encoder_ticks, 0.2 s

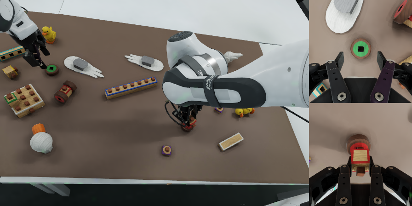R joints 19 1 10 -134 -10 111 1, 352 -245 55, -27 -35 -90, 59 -80 13, 32. L joints -10 10 2 -122 -20 133 95, 572 328 66, 3 -24 -97, -100 -8 -1, 68. Camera 8 11 714, 52 -15 -84, -2 -99 16
2269,2054,2163,523,1931,3305,2063,32,1931,2161,2075,659,1820,3567,3129,68

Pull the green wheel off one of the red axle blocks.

2253,2110,2150,579,1984,3252,2003,0,1931,2161,2075,659,1820,3566,3129,68
